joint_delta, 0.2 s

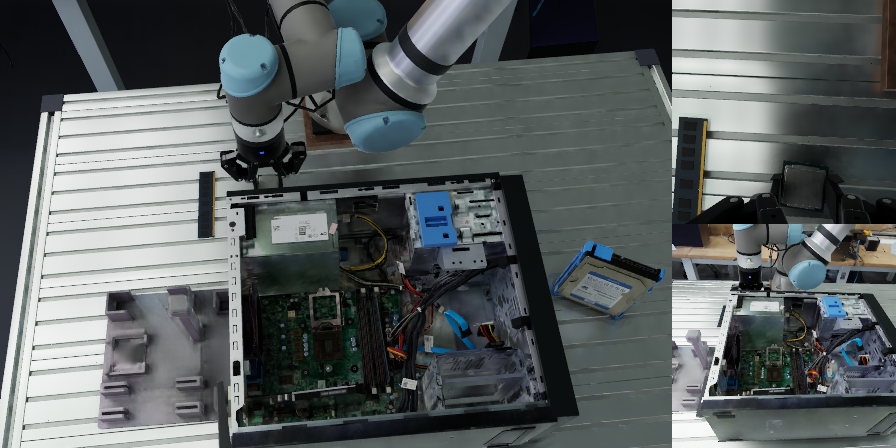R joints 13 -122 159 -127 -89 -80, 171 -154 36, 0 0 -100, -5 100 0, 40. Camera 751 -93 974, -46 4 -89, 10 100 0

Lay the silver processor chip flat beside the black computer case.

R541556509435500541490
